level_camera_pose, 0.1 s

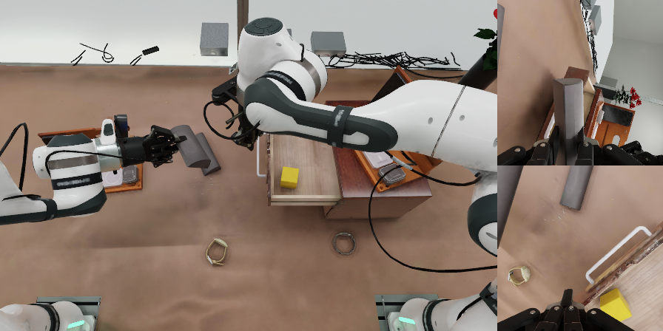R 21 725 425, -4 99 -12, 72 11 68, 0. L -173 766 457, 86 32 39, 18 -92 35, 23. Camera 1021, 2 89 45, 100 -2 0
R505681356496599488572511568000 L457692364586532539518408535023

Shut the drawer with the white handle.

R502690359503599488556508583000 L445695363576543549518414548000
